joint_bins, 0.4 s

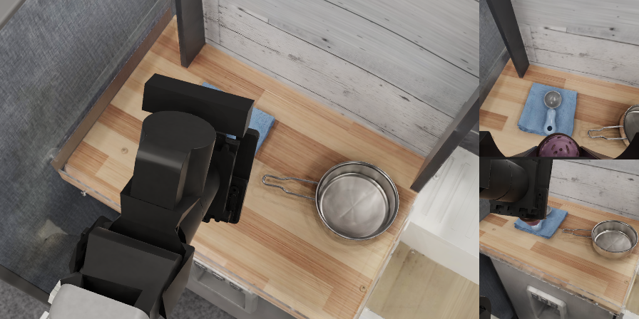R joints 12 48 25 -16 -2 -2, 247 54 96, 75 18 -63, 24 -97 1, 48. Camera 53 -100 766, 31 18 -93, 51 -86 0

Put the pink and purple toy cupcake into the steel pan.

61 180 144 158 120 121 118
